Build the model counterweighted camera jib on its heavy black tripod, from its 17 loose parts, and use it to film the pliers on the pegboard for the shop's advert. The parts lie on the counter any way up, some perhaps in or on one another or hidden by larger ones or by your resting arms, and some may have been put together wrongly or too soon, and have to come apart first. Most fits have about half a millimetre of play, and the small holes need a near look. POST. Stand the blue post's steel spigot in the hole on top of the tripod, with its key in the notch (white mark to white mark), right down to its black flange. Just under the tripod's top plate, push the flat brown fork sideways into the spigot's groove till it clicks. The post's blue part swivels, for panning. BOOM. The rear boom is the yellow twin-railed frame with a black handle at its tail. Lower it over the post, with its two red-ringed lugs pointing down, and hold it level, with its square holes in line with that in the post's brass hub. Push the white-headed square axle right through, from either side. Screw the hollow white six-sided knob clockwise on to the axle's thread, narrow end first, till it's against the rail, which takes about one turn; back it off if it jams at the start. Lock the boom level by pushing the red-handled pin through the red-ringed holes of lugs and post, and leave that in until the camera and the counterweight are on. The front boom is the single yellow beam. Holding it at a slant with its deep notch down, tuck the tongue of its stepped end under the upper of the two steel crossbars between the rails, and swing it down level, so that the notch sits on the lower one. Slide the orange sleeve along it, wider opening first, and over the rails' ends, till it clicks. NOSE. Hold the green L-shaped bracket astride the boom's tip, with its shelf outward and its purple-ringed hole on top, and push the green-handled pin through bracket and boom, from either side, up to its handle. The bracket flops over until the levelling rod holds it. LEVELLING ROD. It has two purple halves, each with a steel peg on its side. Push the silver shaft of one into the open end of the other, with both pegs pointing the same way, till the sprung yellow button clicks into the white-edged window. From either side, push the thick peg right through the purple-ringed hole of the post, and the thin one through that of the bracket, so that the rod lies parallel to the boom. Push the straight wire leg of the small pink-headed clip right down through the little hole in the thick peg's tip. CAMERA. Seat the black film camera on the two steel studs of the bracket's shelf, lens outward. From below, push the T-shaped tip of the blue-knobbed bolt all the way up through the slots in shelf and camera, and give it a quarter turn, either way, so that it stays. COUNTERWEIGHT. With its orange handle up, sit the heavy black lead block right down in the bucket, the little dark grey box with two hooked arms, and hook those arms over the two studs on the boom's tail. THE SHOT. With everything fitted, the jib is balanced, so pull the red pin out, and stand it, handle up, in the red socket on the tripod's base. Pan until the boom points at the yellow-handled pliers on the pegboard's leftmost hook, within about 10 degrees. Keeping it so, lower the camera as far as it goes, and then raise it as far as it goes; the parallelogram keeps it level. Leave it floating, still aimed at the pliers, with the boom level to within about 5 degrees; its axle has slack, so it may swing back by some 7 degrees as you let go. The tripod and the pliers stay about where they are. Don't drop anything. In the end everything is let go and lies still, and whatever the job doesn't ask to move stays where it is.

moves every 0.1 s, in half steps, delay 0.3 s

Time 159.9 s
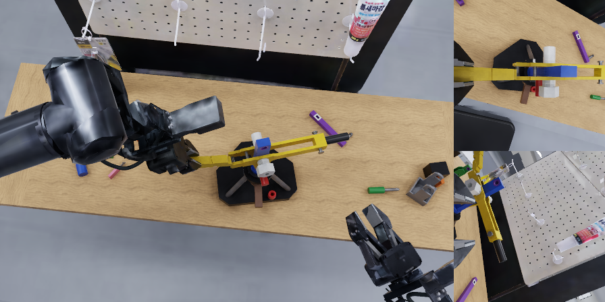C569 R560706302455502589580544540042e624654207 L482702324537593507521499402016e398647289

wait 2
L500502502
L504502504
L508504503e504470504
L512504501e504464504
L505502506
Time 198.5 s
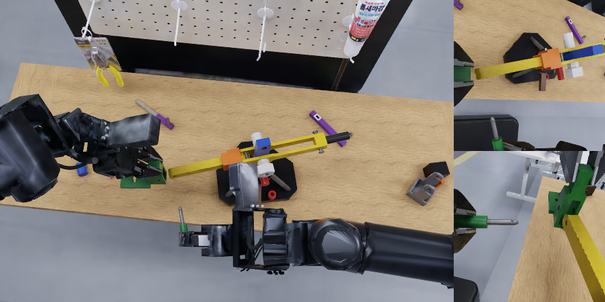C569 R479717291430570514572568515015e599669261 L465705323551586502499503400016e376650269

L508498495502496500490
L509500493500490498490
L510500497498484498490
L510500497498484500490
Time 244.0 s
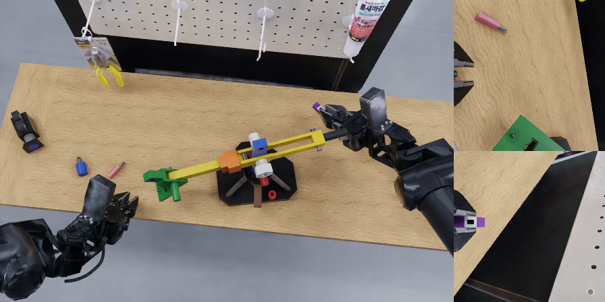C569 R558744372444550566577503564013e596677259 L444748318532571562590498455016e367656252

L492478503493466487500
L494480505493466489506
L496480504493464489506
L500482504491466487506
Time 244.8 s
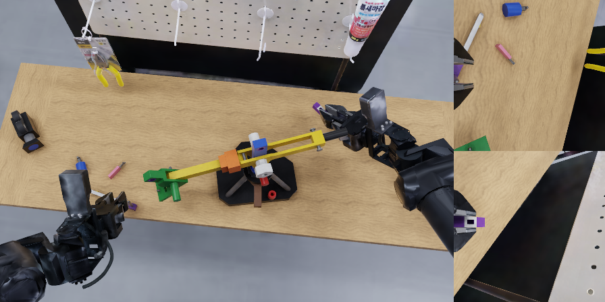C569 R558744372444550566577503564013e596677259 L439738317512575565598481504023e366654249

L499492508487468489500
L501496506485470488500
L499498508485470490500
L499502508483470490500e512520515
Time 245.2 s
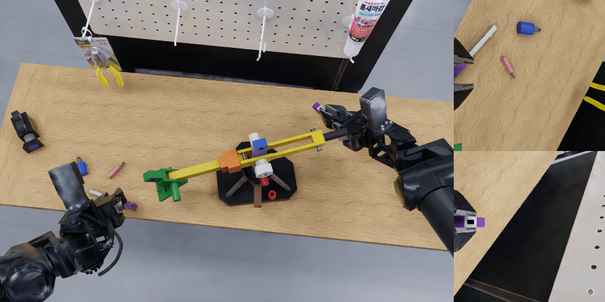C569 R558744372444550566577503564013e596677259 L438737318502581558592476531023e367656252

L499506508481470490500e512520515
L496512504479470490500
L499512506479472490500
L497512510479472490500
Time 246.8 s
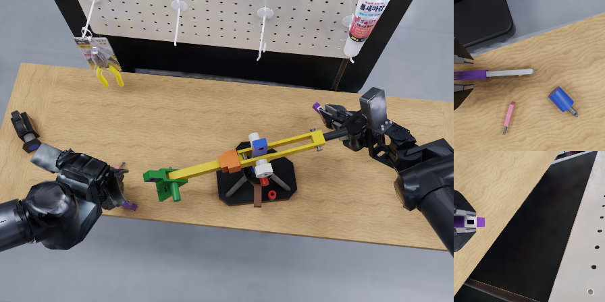C569 R558744372444550566577503564013e596677259 L436745319501600504540496591023e376664264

L500506496
hold
hold
hold
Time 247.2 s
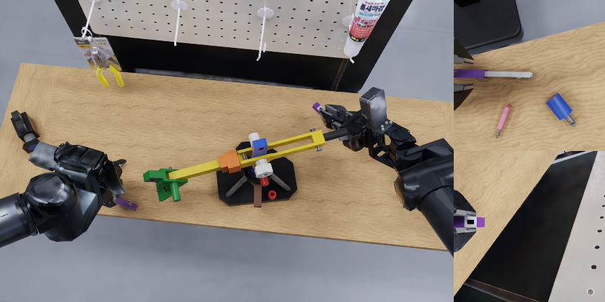C569 R558744372444550566577503564013e596677259 L435746320503600498533501594023e377666265

L502524500502500502507
L506548499502502502507
L503550494498504502505
L499540494
L498530498e507526491
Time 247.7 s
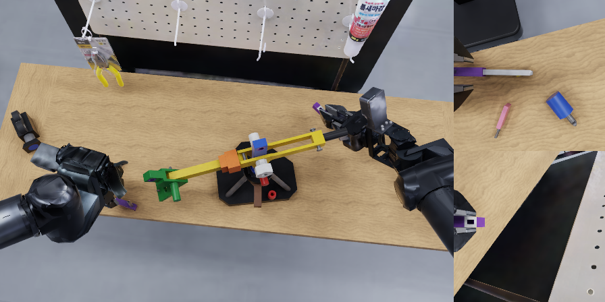C569 R558744372444550566577503564013e596677259 L436749320503600500534499594027e378668265

L498526496e507528489
L499518494498498498470
L500508496500498500470
L500500502500500500482
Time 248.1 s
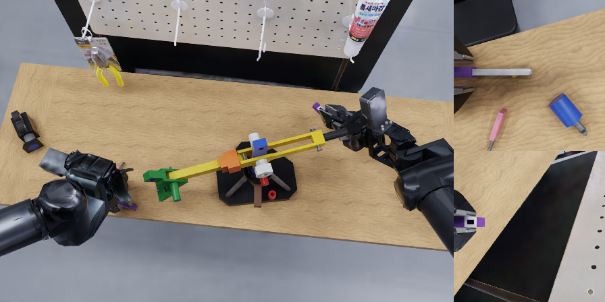C569 R558744372444550566577503564013e596677259 L436756320502600499535500594030e380672265

L500500500500500500488
L500500502500500500488
L500500502500500500488
L500490502
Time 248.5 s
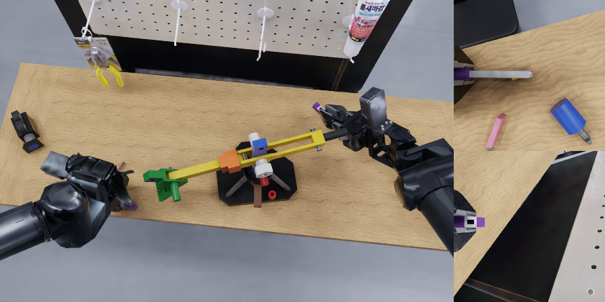C569 R558744372444550566577503564013e596677259 L436758319502600499535500594013e380673264

L500480500
L498472502
L496468504
L496456504
L496446504
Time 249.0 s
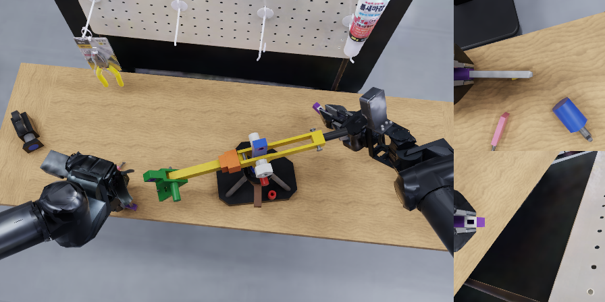C569 R558744372444550566577503564013e596677259 L437756319502600498535501594013e380673264

L497464506
L498486504
L498498500
hold
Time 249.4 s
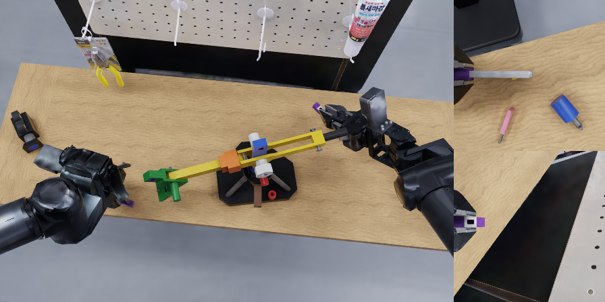C569 R558744372444550566577503564013e596677259 L437747319502600498535501594013e378670264

L496500500
L496500500
L496500500
L496500500
L496500500
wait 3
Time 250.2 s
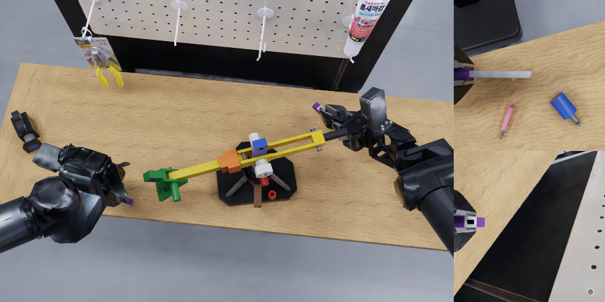C569 R558744372444550566577503564013e597677259 L437747320502600499535500594013e378669263

R508476497513494491490 L490484505510512503490
R515452492526490483490 L483468510521526504490
R517440490530488481490 L481462512523530506490
R509444489530486481490 L479464510523528508490
R509442489532486482490 L483466510523528510490
R511446487530488481490 L485470508523526512490
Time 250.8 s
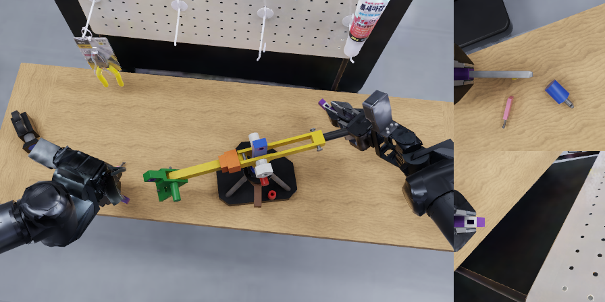C569 R561737371445546569574488567013e601675256 L434743321501600508546492588013e375666261

R508448483530488481490 L491476509524526514490
R502444482530486481490 L493480509522526516490
R502450480530486481490 L499482510524526514490
R500448480530486481490 L501486512526524513490
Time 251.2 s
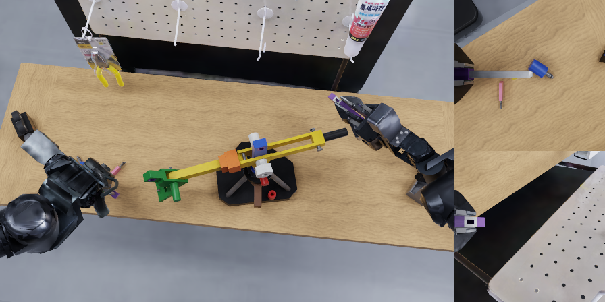C569 R563726368445538574563462567013e607671251 L431736324496596526564482575013e370660256

R497454474528486481490 L503490512526522513490
R495452474530486481490e517492472 L509494511525522511490
R493458473530488481490e515494474 L509490513525520511490
R493458475530488483490 L508488515527518511490
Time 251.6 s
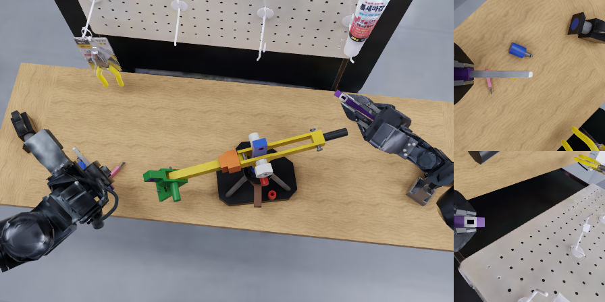C569 R564715364442529576549438561013e612667246 L431732327493589546578477558013e369659254

R491462475530488481490 L502478518530516513490
R493462477530490479490 L496472519530514513490
R491466477530488479490 L494456515530514515490
R492468479532488480490 L491444509526512519490
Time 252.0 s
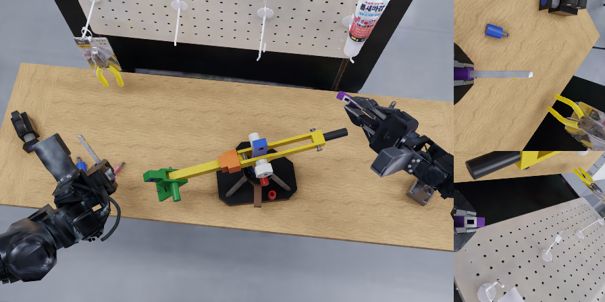C569 R563707359439521576532419549013e615665241 L432728332493576565588474540013e368659252

R494474481532490480490 L502438498525512524490
R494476481530492481490 L513434491523516524490
R494478483530492483490 L530442477520518522490
R494478485532490482490 L535442472523518524490
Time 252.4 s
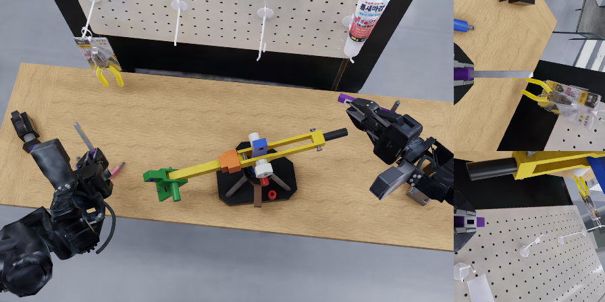C569 R562701354435514575515406530013e617662238 L431718335491559580594479526013e367657250

R497488492519494490490 L526470479511512513490
R497488494519496490490 L528474479513510511490
R495486490528494483490 L539462472522514520490
R497490494517496490490 L534480476513510511490
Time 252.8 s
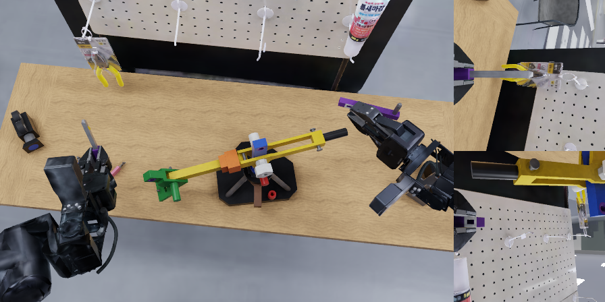C569 R561697350432506573501400509013e618661236 L436706331493545589599492512013e366656249

R495492492519496490490 L528482481515508508490
R493490489531492485490 L534468476528508515490
R488490485533490484490 L542470479530506517490e517546512
R489490487533492484490e497514494 L543478489528504517490e524556516
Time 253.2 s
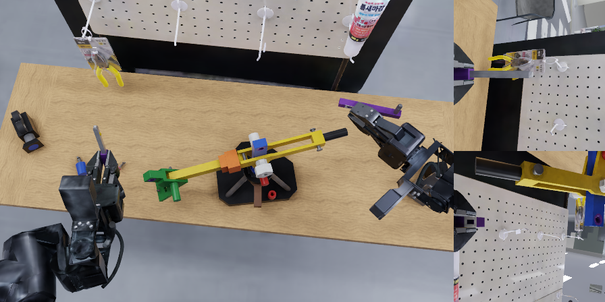C569 R560695349430501571491401493013e618661235 L442700327495532595600502504013e367658249

R482490484533490484490e497514494 L545482505528500517490
R480490484533490486490 L550484517528500519490
R476490482531490487490 L561482526526502521490
R474492481527490487490 L566484531524502522490
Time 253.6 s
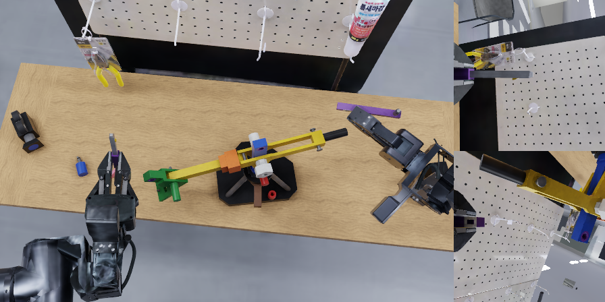C569 R558693346425494566480407468013e618662234 L449693324496509600599515503013e371666253

R478494486519492492490 L549486525518502514490e540552514
R478494486517492492490 L549486523514502515490e539552506
R474494483521490488490 L555490524514502517490
R474492483519492490490 L559486524514502517490
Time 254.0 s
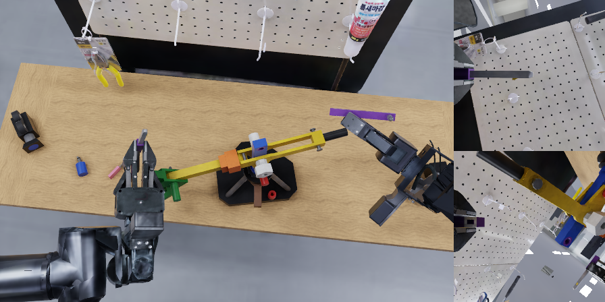C569 R554691342420488558474419448013e618663234 L460689330497489599595530506013e380676260

R472490487519492490490 L561482524514502519490
R470490487521490488490 L567478525514504519490e554544512
R471488489521492488490 L569476525514506519490e555548506
R471484493519492486490 L563484522510502517490
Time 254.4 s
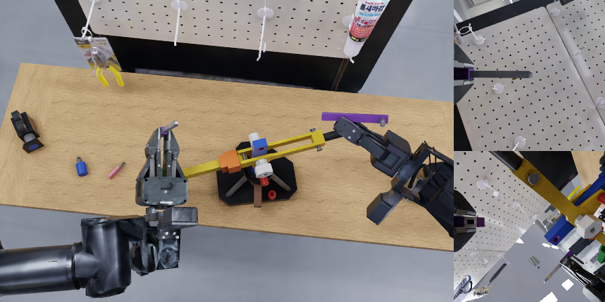C569 R551689340416487553471428437013e618663234 L469688334500481598591540508013e387683264

R472484497519492486490 L565484521512502519490
R474482501521492486490 L569476523514504519490
R472480503524492481490 L542484514507504511490e535518506
R469474507528490479490 L515490504e515522486
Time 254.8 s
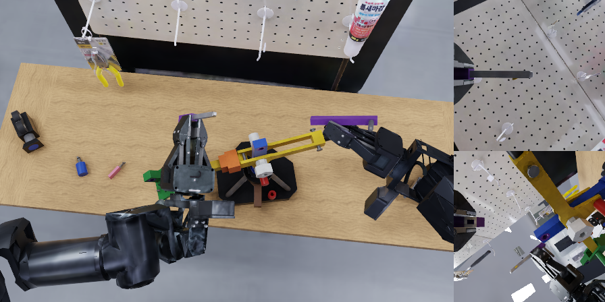C569 R544687337411489545469443424013e617663236 L484684339507471595583554511013e398690268

R467468512528490477490 L500504498
R469468515528490475490
R467466514528490475490
R463466510528490475490
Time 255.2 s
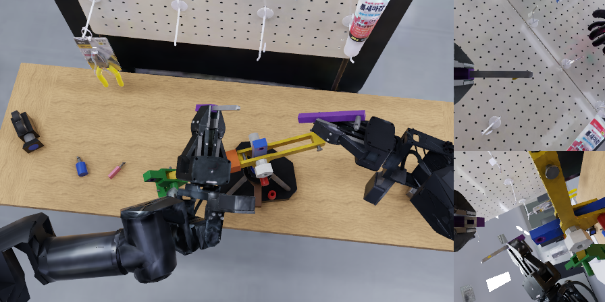C569 R538684338407496537467463413013e616663239 L491681342511467594579560511013e404692270

R458462502528490475490 Le505514487
R456458499528488475490 Le504514485
R451454491528488475490 L500504498
R448452485528488475490
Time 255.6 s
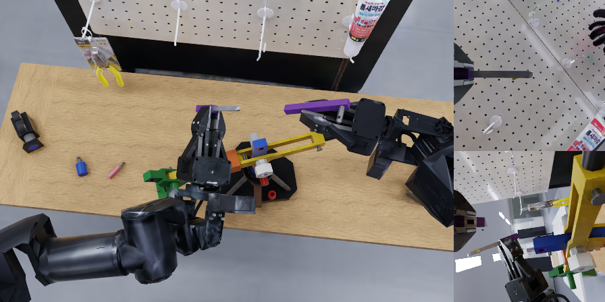C569 R532678340405508531469488406013e615660244 L491681342511467594579560512013e405693269

R450454479526488477490e495488513
R456460481522490482490e495492511
R464466482519492486490
R479482490509496493490
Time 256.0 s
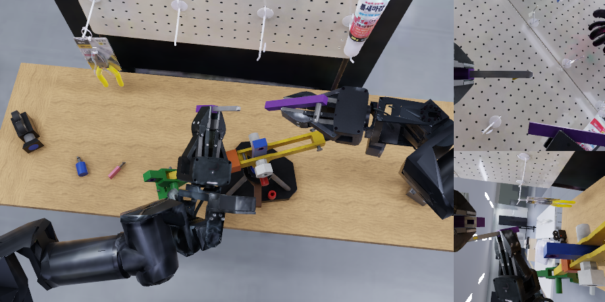C569 R522670338406521526476512404013e614656248 L491681342511467594580560511013e405695268

R483484492508498495490 Le503510492
R483486490509498493490 Le503510490
R481482488511496493490
R485486492507496493490
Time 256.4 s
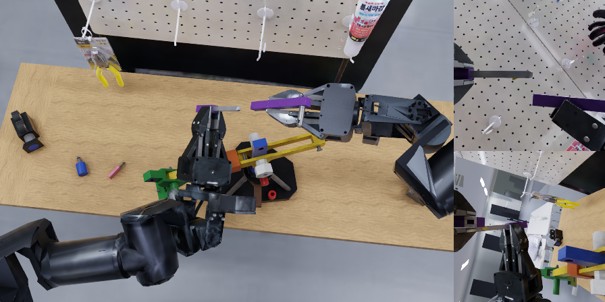C569 R516665335407527524482524405013e613654249 L492681342511467594580560512013e405695268

R485488492506496495490
R487488491508498495490
R487490493508498495490
R489488493506498495490
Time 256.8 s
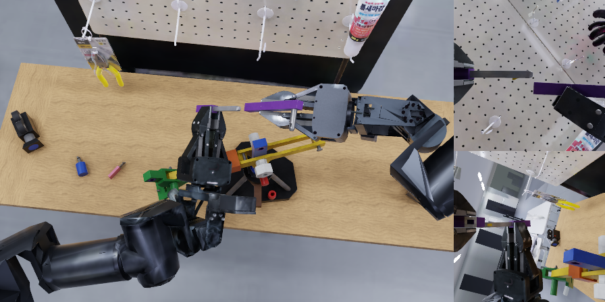C569 R514663334408530524485530406013e613652250 L491681342511467594580559511013e406696267

R491492495
R494494497
R496498498
hold
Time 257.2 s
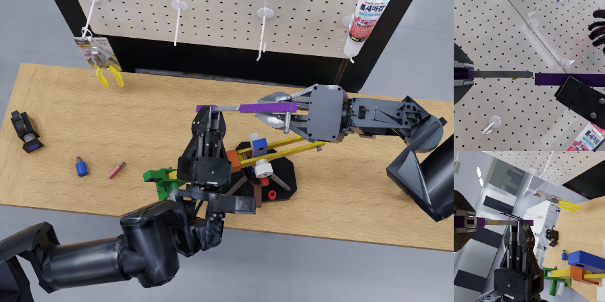C569 R512661332409532524487534407013e613651250 L492681342511467594580559511013e406696267

hold
hold
hold
hold
L500498498
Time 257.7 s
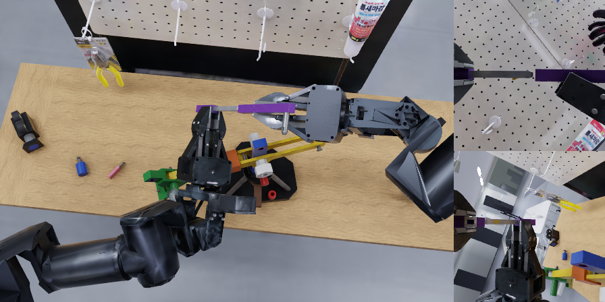C569 R511661332409532524487535407013e613651250 L492681342511467594580559511013e406696267

L500498496500500504490
L502496496
L504494498
L506494497
L506494497
L506492497
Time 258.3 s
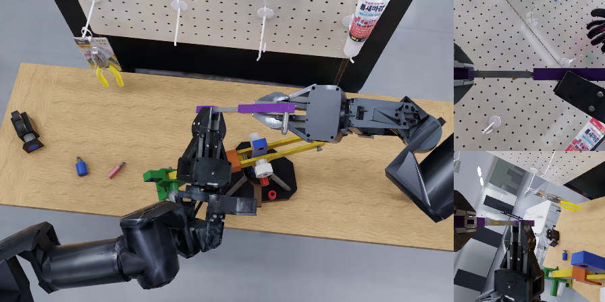C569 R511661332409532524487535407013e613651250 L492681341511467594579561512013e406696267

L506492497
L506494497
L504498498
hold
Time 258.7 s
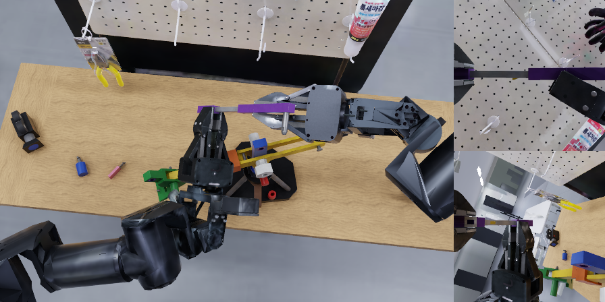C569 R511661332409532524488535407013e613651250 L492680341511467594578561512013e406696267

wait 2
L502498500
L506494497
L508492495
L508490495
L510490495
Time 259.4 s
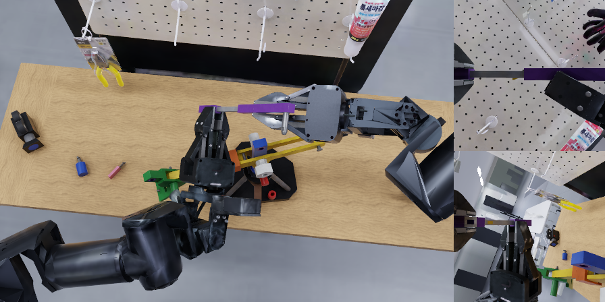C569 R511661332409532524488535407013e613651250 L493679340511467594578561512013e407696268

L510490495
L510490495
L510488495e514510497
L512488495e514510497
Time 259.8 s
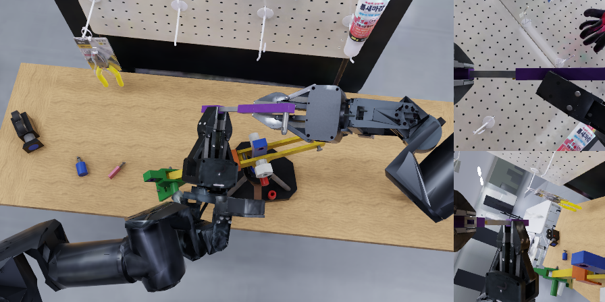C569 R511661332409532524488535407013e613651250 L494677339511467594578561512013e409696268

L508492495
L508492495
L510492495
L510490495
